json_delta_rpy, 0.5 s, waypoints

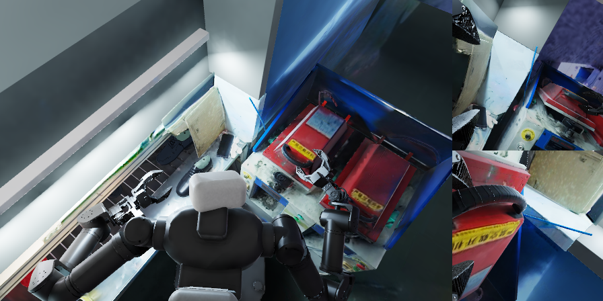R 422 -376 280, 87 38 -32, 49 -62 61, 92. L 271 234 285, 70 -71 -9, -41 -30 -86, 92. Camera -130 -47 1351, 46 3 -89, 6 -100 0

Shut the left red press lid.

{"right": {"position": {"x": -5.8, "y": 4.5, "z": -56.0}, "rotation": {"roll": -1.1, "pitch": -4.4, "yaw": 2.7}}, "left": {"position": {"x": -0.2, "y": -0.1, "z": 0.1}, "rotation": {"roll": 0.0, "pitch": 0.1, "yaw": 0.0}}}
